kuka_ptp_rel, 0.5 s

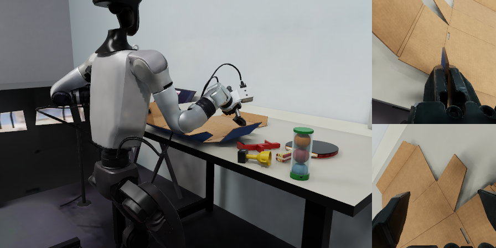R joints -29 -14 -12 -7 88 42 -57, 382 -154 83, 82 11 -56, -35 -68 -64, 76. L joints 37 38 -7 -57 -58 14 41, 196 175 68, 87 3 -48, 22 -92 33, 2. Camera -491 -902 317, 62 75 -23, 77 -64 0

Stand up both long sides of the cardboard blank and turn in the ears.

R: PTP_REL {A1 -7.94, A2 -0.12, A3 2.71, A4 17.91, A5 -8.78, A6 -4.57, A7 12.21}
R: GRIP(76.4)
L: PTP_REL {A1 0.00, A2 0.00, A3 -0.01, A4 0.00, A5 0.00, A6 0.11, A7 0.06}
L: GRIP(0.0)
